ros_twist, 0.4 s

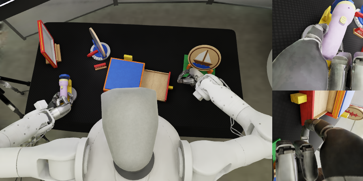R 431 -218 70, -3 73 -68, -74 45 50, 0, tips -35 -92 191, -35 -96 191, -22 -79 98, -2 -81 91, 17 -86 81. L 332 376 86, 96 13 -26, 9 -98 -18, 35, tips -44 75 196, -44 120 196, -24 80 97, -4 80 92, 15 86 82. Camera -12 -11 1218, 31 1 -95, 3 -100 0

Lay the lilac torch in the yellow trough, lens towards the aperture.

right_twist: {linear: {x: 0.000, y: 0.000, z: 0.000}, angular: {x: 0.00, y: 0.00, z: 0.00}}
right_gripper: {position: 0.000}
right_thumb: {thumb_x: 0.000, thumb_y: 0.000, thumb_z: 0.000}
right_index: {index_x: 0.000, index_y: 0.000, index_z: 0.000}
right_middle: {middle_x: 0.000, middle_y: 0.000, middle_z: 0.000}
right_ring: {ring_x: 0.000, ring_y: 0.000, ring_z: 0.000}
right_little: {little_x: 0.000, little_y: 0.000, little_z: 0.000}
left_twist: {linear: {x: 0.002, y: -0.006, z: -0.023}, angular: {x: -0.01, y: 0.03, z: 0.00}}
left_gripper: {position: 0.000}
left_thumb: {thumb_x: 0.000, thumb_y: 0.000, thumb_z: 0.000}
left_index: {index_x: 0.000, index_y: 0.000, index_z: 0.000}
left_middle: {middle_x: 0.000, middle_y: 0.000, middle_z: 0.000}
left_ring: {ring_x: 0.000, ring_y: 0.000, ring_z: 0.000}
left_little: {little_x: 0.000, little_y: 0.000, little_z: 0.000}
